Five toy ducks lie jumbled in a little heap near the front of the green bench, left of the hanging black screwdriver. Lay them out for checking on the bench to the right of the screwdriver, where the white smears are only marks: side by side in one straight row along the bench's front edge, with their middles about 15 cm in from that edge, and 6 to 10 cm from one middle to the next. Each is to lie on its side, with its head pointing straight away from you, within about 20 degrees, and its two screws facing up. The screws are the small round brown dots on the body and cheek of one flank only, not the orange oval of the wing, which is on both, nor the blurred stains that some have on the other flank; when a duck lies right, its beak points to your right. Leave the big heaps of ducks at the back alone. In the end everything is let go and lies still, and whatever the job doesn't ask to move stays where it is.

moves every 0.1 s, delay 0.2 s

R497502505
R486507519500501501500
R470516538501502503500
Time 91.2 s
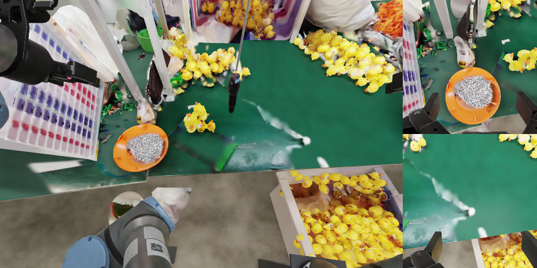C559 R600586322504587549600501490087 L423589338507588547599498489087

R452526554501504505500
R434535564501505506500
R417544567501505507500
R402553564501505508500
R391560554501506508500
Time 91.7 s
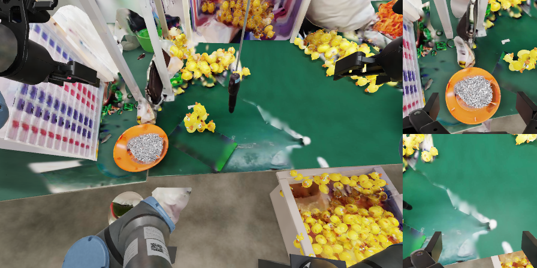C559 R580596343501587550599508485087 L423589338507588547599498489087

R384565542501506509500
R384567527502505509500
R391566514502505509500
R402561502501505507500
R418553495500504507500
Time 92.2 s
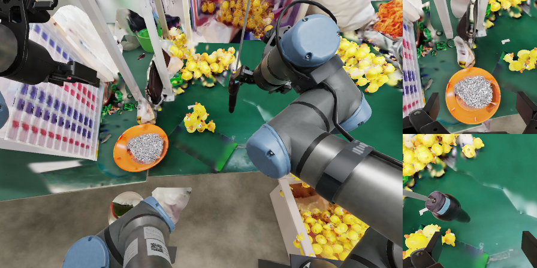C559 R529624362493585552595522477087 L423589338507588547599498489087

R438541491500502505500
R463526493500501503500
R484511496
R497503499
hold
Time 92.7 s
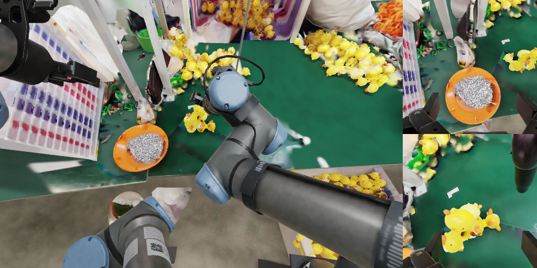C559 R499644359489584553592529473087 L423589338507588547599498489087

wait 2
R488508505501504503500
R467523514503509508500
R459530517503512510500
R473520511502507506500
R492506504500502502500
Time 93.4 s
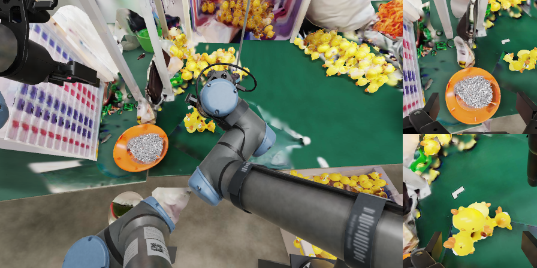C559 R492649362487583555588535467087 L423589338507588547599498489087

hold
hold
hold
hold
hold
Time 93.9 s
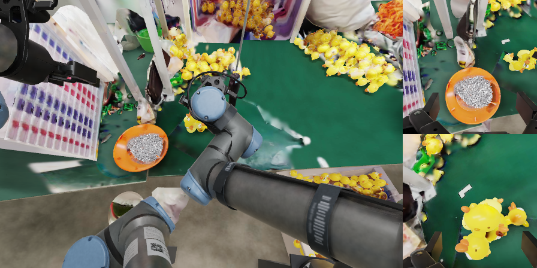C559 R488652364487582556585539464087 L423589338507588547599498489087

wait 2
R502504504499501499484
R505507508498501498484
R505508509498501498485
R503510508
R500512508
R499513509
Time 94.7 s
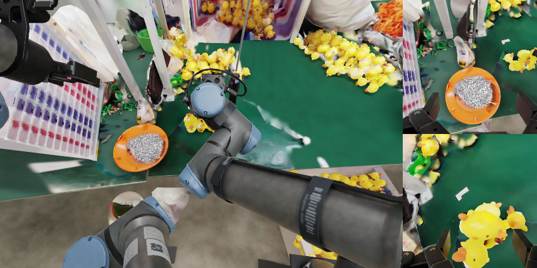C559 R489654366489583555585537463071 L423589338507588547599498489087

R498512508
R498511507
R499508505
R500506504
R500505503
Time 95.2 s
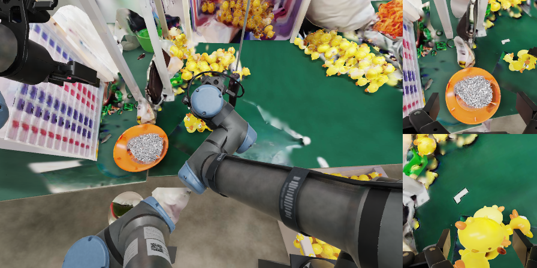C559 R488659370489583555585536463071 L423589338507588547599498489087

R499504503
R499503502
R500502501500500500460
R500502501500500500460
R500501500500500499460
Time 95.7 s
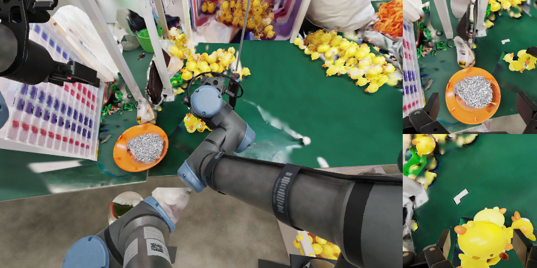C559 R488661371489583555585536463069 L423589338507588547599498489087

R500500500500500499460
R501494499500500499460
R501488499500500500460
R500482500
R499481500
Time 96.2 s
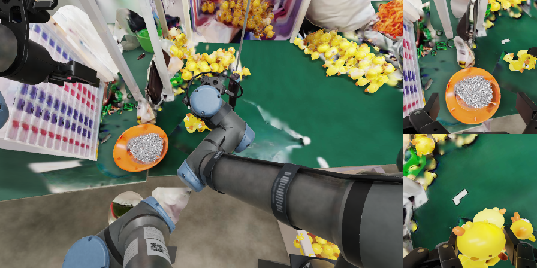C559 R488661371489583555586536462052 L423589338507588547599498489087

R500483500
R500489500
R500495500
hold
hold
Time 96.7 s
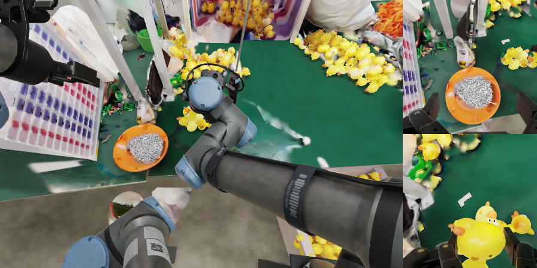C559 R488654371489583555585536463052 L423589338507588547599498489087

hold
hold
hold
hold
hold
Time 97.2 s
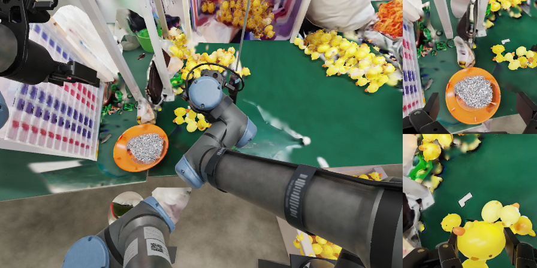C559 R488654371489583555585536463052 L423589338507588547599498489087

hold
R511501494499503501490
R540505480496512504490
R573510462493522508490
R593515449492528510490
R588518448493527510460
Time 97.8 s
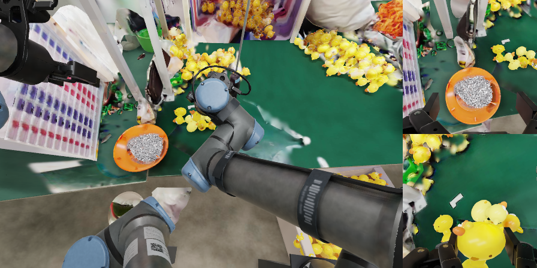C559 R497655367492584553581537454049 L423589338507588547599498489087

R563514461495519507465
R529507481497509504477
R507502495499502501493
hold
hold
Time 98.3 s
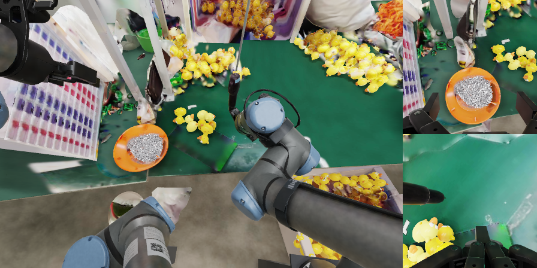C559 R526661351497588547559540429000 L423589338507588547599498489087

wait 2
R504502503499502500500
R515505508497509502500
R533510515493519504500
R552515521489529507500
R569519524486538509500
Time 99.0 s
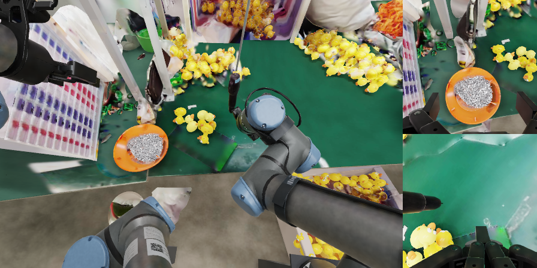C559 R530662353499589545553538424000 L423589338507588547599498489087

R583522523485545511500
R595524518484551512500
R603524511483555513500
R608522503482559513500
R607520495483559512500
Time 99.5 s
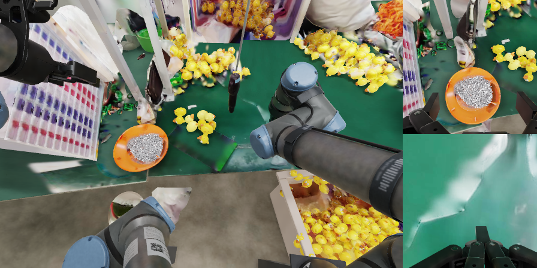C559 R565672363507598520488521403000 L423589338507588547599498489087

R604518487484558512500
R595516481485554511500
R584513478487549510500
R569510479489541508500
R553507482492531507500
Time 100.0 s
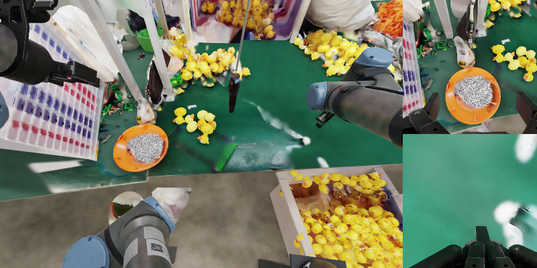C559 R612680359493599492414490450000 L423589338507588547599498489087

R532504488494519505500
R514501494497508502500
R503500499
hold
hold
